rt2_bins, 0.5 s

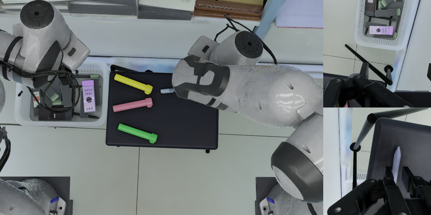R 331 -96 -231, -4 28 -96, -99 -13 0, 22. L 378 252 -156, 0 0 -100, 99 11 0, 89. Camera -3 -18 1145, 19 1 -98, 0 -100 -1

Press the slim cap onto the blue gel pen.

0 141 85 155 107 125 119 192 128 128 128 128 128 128 0
